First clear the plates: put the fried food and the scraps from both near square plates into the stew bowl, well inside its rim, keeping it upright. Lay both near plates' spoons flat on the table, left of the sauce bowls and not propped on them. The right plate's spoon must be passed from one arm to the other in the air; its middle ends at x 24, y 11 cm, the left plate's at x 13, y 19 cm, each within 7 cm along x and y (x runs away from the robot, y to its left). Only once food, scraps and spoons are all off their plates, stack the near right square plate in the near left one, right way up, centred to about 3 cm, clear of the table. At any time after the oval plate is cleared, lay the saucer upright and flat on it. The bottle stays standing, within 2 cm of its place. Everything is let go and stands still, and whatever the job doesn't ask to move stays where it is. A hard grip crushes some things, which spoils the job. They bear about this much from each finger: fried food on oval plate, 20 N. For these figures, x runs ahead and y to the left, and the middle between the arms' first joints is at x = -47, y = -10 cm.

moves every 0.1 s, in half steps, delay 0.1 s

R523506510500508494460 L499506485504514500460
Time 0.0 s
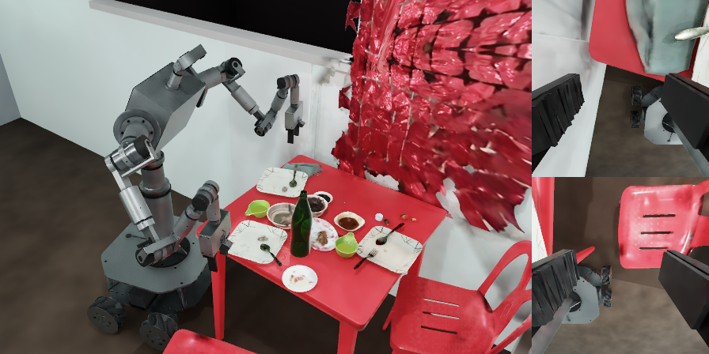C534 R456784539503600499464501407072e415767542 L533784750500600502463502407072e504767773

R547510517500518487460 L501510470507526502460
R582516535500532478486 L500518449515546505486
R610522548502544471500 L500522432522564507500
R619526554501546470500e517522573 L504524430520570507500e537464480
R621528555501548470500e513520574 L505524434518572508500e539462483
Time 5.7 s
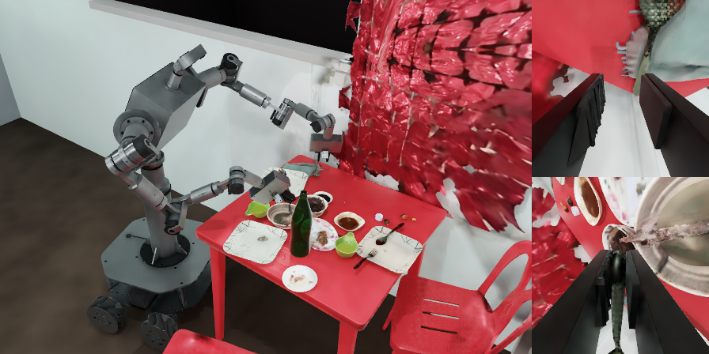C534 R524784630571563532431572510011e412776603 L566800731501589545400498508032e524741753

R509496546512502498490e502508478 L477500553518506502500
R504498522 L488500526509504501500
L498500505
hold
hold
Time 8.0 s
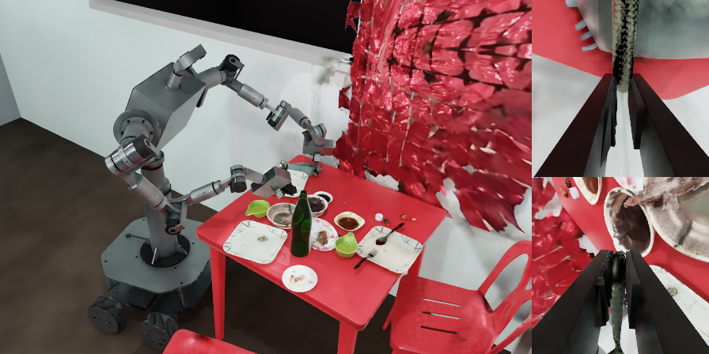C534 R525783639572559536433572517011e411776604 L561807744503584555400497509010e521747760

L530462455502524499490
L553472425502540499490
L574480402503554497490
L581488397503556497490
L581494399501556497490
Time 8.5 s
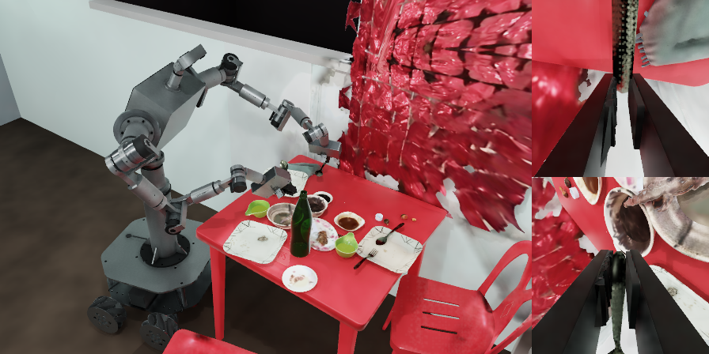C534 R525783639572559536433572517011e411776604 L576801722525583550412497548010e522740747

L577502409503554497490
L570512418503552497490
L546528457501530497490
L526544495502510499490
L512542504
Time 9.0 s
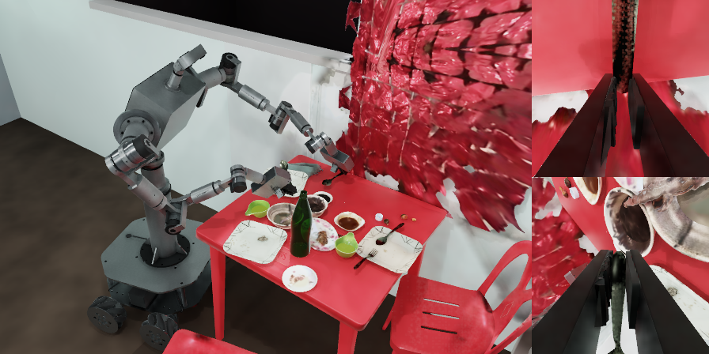C534 R525783639572559536433572517011e411776604 L592806706544581539435498576010e519737735

L505532509
L501516504
hold
hold
hold
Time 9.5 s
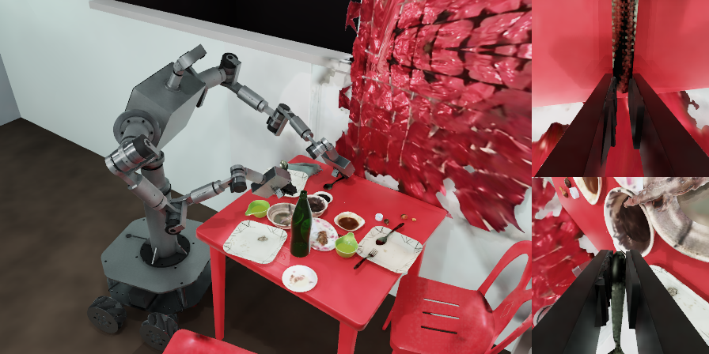C534 R525783639572559536433572517011e411776604 L593811707543581539435498576010e517738733

L500500500500500500526
L500500500500500500526
L500500500500500500510
hold
hold
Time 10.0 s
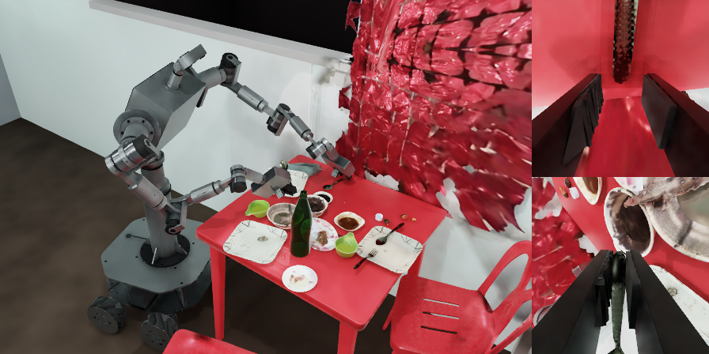C534 R525783639572559536433572517011e411776604 L593811707543581539435498576035e518737733

hold
L496478495
L492458490
L479444474494494500500
L467436463491488499500
L448432443484484497500
L432430427480478497500
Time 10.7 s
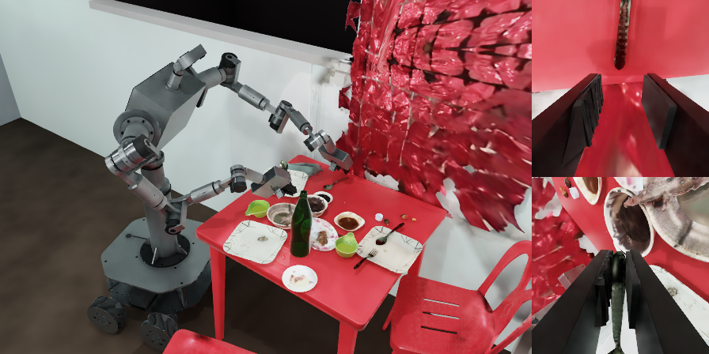C534 R525783639572559536433572517011e411776604 L585796700541583538429503570035e519734732

L425432421479480495500
L424436422477480496500
L423438420474482495500
L422440423474484493500
L418442424472484494500
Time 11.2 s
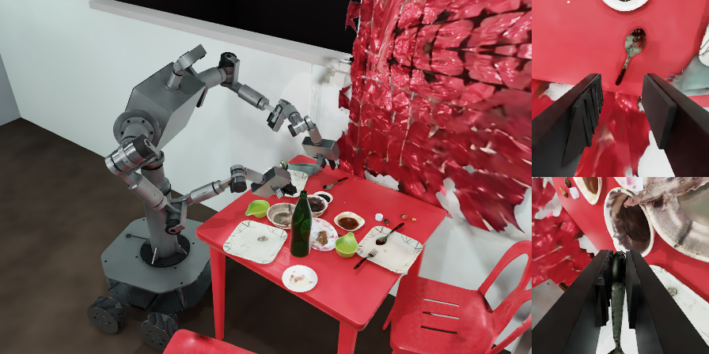C534 R525783639572559536433572517011e411776604 L563779679538589526417520552035e517730725

L416442425471484492500
L412446424469486490500
L409448428466486489500
L404454432463486488500
L400460433462486489500
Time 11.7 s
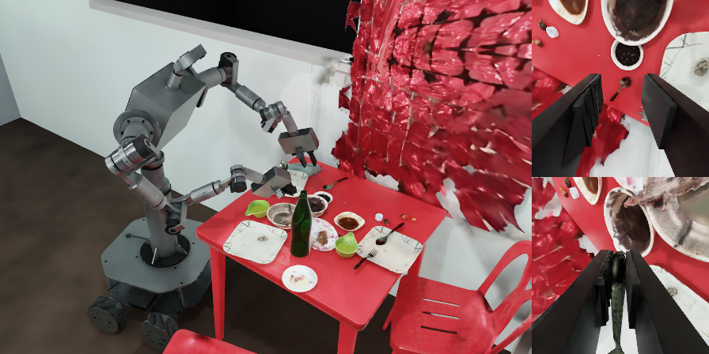C534 R525783639572559536433572517011e411776604 L542764661544590507414540531035e512731719

L394480446460486490500
L391498456457486488500
L417510472465490492500
L441518486476494494500
L472512494488496496500
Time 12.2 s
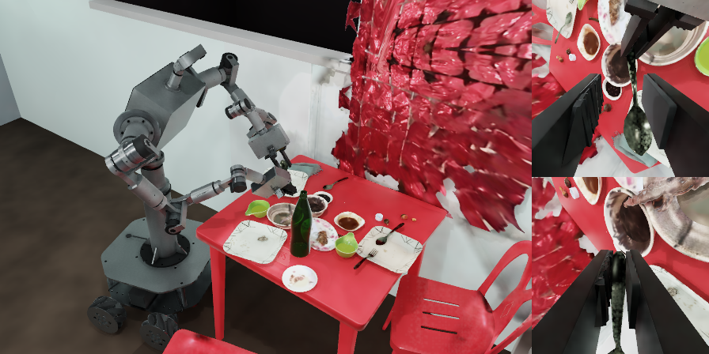C534 R525783639572559536433572517011e411776604 L516761650554582481417555500035e501741715

L494504500
L500500500
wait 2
L508514505
L516530509502500499500
L521538511
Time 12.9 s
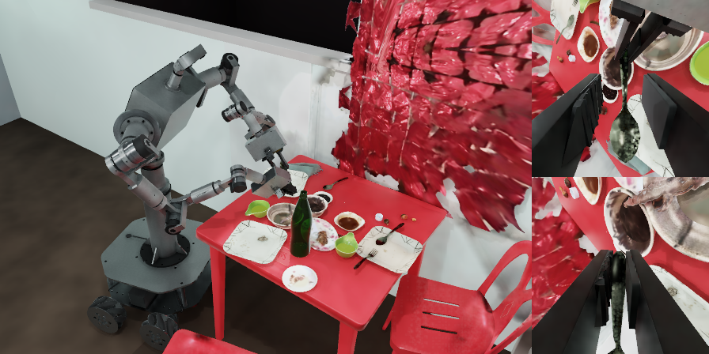C534 R525783639572559536433572517011e411776604 L516764650554582480417555500035e500745716

L523538510504498499500
L519532510
L515526505
L508514503e513498512
L501504502e510494505
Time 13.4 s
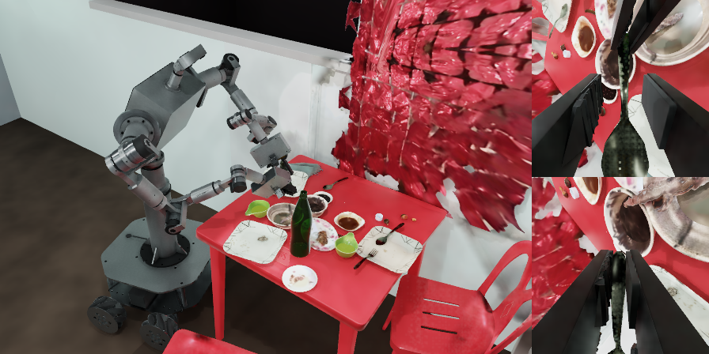C534 R525783639572559536433572517011e411776604 L521773652555582483417556500035e502748721

hold
hold
L500500500500500500464
L500500500500500500464
L500500500500500500490
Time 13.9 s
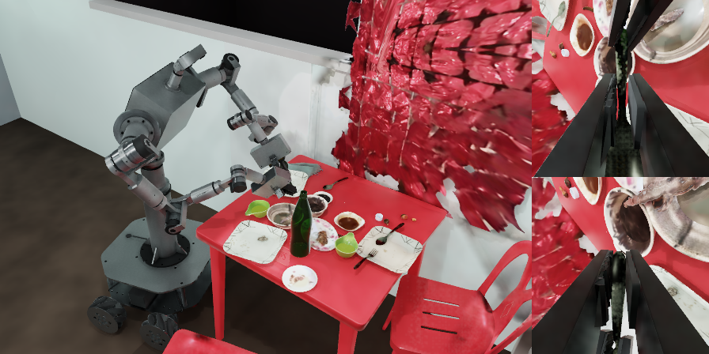C534 R525783639573559536433572517011e411776604 L520773652555582483417556500010e503748722

L500500500498500501490
L500500500498500501490
hold
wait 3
R499502498500500500534
R500500500500500500534
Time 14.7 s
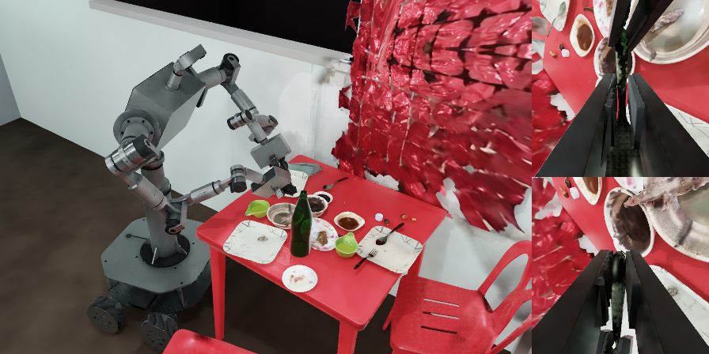C534 R525783639573559536433572517029e411776604 L520773652555582482417556500010e503748722

R500500500500500500516
hold
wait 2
R484486491
R468474482
R463476476503506503500e490512474 L493484498
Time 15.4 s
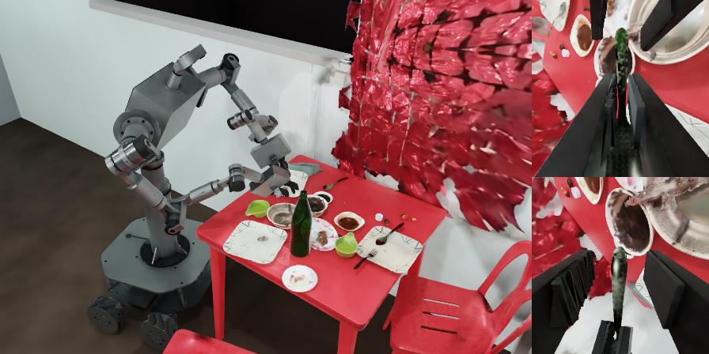C534 R522780637572559536433573516044e410777603 L520773652555582482417556500010e504748722

R462482472505510507500e493512471 L485468495
R457504448514532520500 L510480498494498507490
R449526432526554535500 L538496505485496512490
R445538429529560538500e480500516 L577516518479494519490
R445542429529560538500e491502499 L605532524476492522490
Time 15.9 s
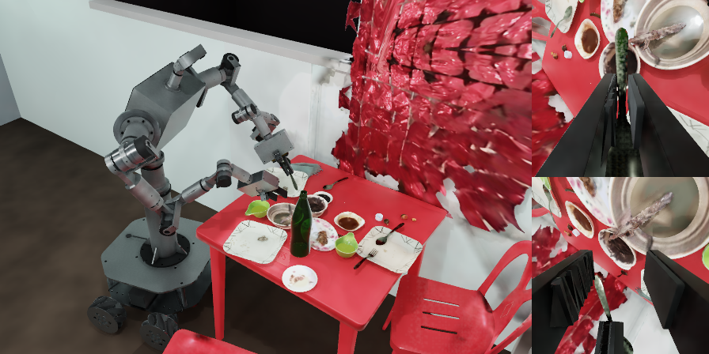C534 R509783623568570523431549554044e406777604 L527770652548584474412548493010e507748728

R446548424527560537500 L616540531476490522490
R450548425527564537500 L618542530475490520490
R453552432527562537500e511498496 L619546532477490517490
R457552437526560535500e518502478 L616550535477490517490
R470540454518544525500 L615552533476488516490
